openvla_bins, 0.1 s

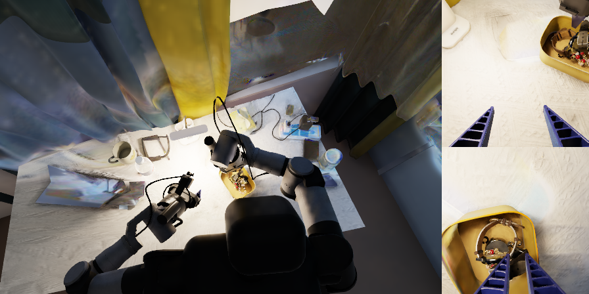R 75 95 1280, 18 27 95, 90 -44 -4, 20. L -113 164 1213, 36 -32 88, 87 46 -19, 60. Camera 1308, -1 -36 -93

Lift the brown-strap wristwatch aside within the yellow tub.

128 127 130 128 129 128 46 128 128 128 128 128 128 149
